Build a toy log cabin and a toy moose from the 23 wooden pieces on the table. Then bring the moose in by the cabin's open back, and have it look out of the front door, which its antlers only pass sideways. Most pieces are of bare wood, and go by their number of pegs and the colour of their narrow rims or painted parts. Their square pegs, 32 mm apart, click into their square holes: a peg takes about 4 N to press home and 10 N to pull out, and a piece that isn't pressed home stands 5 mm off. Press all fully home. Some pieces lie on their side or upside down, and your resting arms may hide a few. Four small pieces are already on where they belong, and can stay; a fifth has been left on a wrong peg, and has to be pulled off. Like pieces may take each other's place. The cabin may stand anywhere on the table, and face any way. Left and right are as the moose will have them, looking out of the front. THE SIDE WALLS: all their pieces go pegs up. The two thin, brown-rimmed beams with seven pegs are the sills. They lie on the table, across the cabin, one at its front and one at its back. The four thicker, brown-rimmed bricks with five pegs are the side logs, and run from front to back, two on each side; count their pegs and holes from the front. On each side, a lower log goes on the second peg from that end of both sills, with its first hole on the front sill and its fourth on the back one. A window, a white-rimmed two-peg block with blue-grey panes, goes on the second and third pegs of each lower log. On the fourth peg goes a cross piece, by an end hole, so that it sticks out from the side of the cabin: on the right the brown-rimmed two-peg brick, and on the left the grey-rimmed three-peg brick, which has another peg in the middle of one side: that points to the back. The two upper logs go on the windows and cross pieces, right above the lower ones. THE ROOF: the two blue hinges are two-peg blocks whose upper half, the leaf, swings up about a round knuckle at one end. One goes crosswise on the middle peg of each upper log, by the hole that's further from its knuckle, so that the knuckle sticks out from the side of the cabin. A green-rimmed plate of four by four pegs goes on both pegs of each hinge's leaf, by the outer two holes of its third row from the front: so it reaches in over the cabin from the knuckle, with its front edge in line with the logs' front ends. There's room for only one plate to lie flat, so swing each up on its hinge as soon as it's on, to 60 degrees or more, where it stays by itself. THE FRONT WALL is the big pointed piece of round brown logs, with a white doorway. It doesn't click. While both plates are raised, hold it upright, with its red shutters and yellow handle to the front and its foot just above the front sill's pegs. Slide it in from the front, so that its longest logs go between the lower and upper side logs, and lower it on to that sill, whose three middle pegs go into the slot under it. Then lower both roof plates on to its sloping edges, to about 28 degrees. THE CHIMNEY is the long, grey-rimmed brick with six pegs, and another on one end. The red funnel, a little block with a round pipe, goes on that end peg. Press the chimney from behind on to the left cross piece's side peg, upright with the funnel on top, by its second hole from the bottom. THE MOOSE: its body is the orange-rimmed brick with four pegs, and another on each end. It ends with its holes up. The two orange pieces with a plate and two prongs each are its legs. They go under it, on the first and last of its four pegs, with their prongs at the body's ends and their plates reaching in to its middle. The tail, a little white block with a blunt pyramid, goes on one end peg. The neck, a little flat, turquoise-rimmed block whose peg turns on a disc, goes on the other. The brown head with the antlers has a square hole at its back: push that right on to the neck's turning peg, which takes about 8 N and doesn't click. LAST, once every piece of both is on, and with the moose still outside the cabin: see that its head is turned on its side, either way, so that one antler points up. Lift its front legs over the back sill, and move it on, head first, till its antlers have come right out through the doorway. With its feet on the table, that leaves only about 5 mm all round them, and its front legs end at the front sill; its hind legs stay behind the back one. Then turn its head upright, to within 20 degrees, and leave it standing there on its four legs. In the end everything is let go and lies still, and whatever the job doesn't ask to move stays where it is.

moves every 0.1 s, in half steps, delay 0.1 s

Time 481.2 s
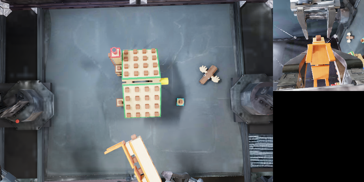C586 R517628204408500540499600499057 L507629201589501545499600499051

R477502515500508500500
R479500511
R480500509
R482500509
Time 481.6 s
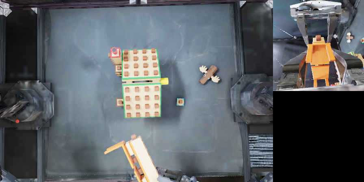C586 R514628207410499544498600498057 L507629201589501545499600499051

R484502505
R484504503
R484502505
R488500505
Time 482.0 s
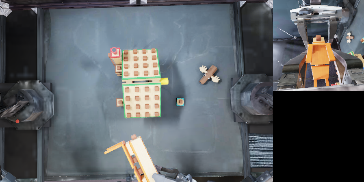C586 R511628208410499544498600498057 L507629201589501545499600499051

R492500502502498500500
hold
hold
hold
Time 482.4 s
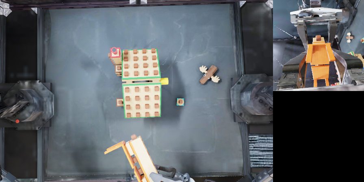C586 R510627209410499543498600499057 L507629201589501545499600499051

hold
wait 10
R500500500500498500460
R500500500500498500460
R500500500500500500460
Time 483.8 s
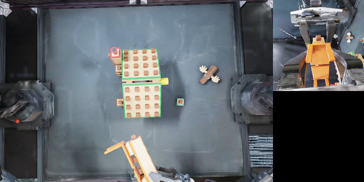C586 R510628208409499542499600499031 L507629201589501545499600499051

R500498502500500500470
R500500502500500500470
R502498500500500500470
hold
hold
R502496502
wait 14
L500500498500500500514
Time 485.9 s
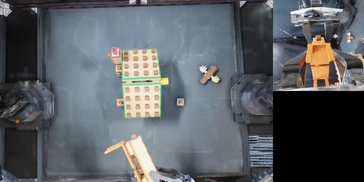C586 R510628208409499542499600499031 L507629201589501545499600499051

L498500498500500500513
L500502498500500500512
hold
hold
